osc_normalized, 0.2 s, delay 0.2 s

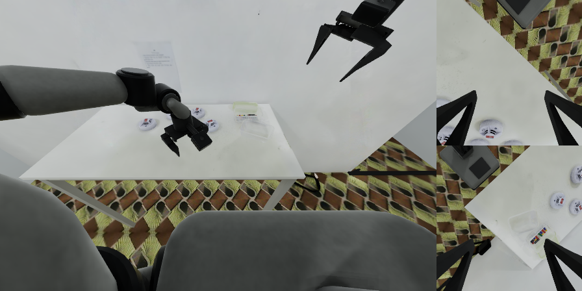R 445 -219 383, -1 35 -94, 64 72 26, 90. L 384 164 158, 0 0 -100, -68 74 0, 89. Base. Camera 64 58 494, 70 1 -72, 0 -100 -1

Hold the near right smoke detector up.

[0.000, 0.000, 0.000, 0.000, 0.000, 0.000, -0.99, 0.000, 0.000, 0.000, 0.000, 0.000, 0.000, -0.98, 0.059, 0.007, 0.000]
